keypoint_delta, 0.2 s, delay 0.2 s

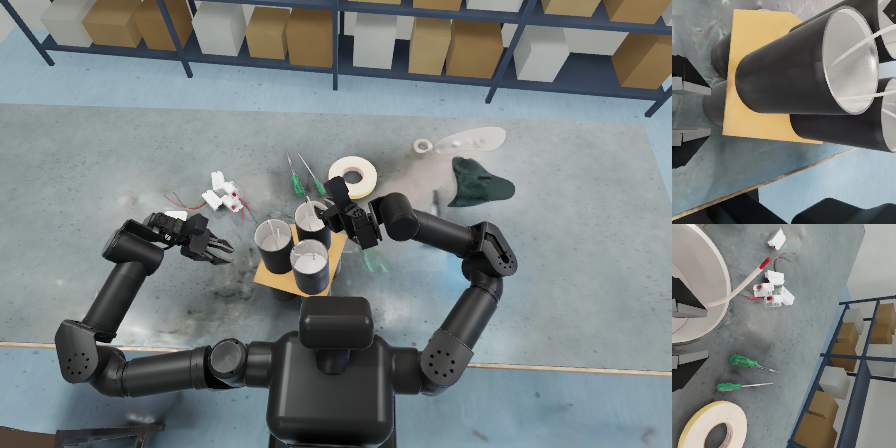R -38 944 586, -51 57 65, 79 0 61, 28. L -317 1010 461, 70 71 -9, -13 0 -99, 28. Camera 1281, 0 87 49, 100 0 0

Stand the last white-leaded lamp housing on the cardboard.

R500482500498501496505501501 L500500500500500496501500504
